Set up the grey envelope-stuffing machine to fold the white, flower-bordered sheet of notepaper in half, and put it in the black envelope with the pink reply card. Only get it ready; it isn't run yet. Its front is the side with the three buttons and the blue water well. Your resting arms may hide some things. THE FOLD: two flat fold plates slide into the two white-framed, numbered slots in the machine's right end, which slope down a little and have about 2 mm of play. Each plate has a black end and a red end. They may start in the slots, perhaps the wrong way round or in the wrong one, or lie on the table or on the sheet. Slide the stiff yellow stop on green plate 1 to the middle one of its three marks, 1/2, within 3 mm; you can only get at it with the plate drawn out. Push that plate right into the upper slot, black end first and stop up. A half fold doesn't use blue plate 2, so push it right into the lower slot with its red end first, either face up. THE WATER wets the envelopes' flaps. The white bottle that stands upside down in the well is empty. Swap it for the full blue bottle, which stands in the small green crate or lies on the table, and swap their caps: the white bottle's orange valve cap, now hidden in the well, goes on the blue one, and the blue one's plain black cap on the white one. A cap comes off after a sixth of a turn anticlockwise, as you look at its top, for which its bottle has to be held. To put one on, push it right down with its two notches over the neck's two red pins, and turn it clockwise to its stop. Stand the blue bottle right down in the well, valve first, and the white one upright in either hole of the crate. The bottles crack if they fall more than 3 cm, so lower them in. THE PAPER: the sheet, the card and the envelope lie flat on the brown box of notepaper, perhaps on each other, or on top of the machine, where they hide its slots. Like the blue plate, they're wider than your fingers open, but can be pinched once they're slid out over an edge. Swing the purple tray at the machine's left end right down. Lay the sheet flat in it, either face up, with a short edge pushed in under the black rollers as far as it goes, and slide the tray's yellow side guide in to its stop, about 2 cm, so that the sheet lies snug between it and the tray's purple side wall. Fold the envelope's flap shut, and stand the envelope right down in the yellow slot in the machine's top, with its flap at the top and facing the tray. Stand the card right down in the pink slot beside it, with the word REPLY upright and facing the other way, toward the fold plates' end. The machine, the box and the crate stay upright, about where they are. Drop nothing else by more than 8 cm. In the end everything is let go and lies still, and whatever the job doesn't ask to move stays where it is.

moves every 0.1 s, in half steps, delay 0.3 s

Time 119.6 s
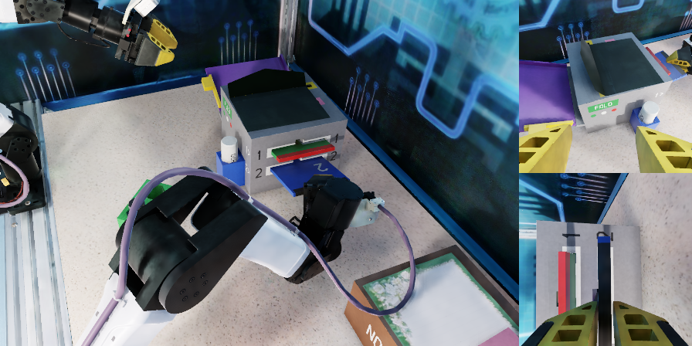C542 R535643402514523596509597476008 L462600446591542503504500400045

hold
hold
R498502507
R493504515
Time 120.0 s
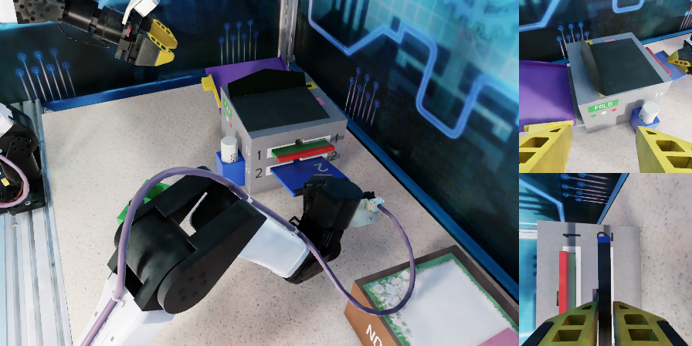C542 R535643402515523596509596475008 L462600446591542503504500400045

R491506524
R486510532
R485512541
R484514546
R483516552
R483518552
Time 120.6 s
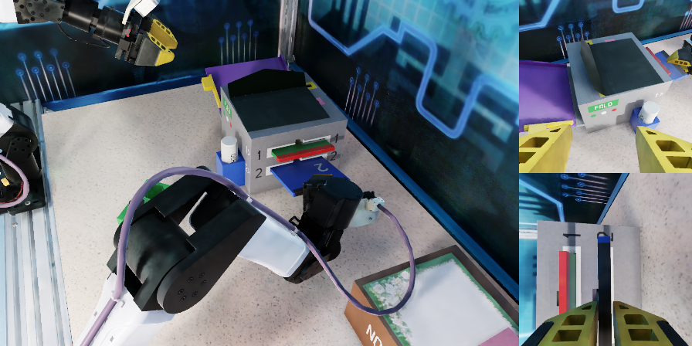C542 R535643403515523596509596475008 L462600446591542503504500400045

R485520553
R483522557505498504493
R482524560507498502493
R477526567507498502493
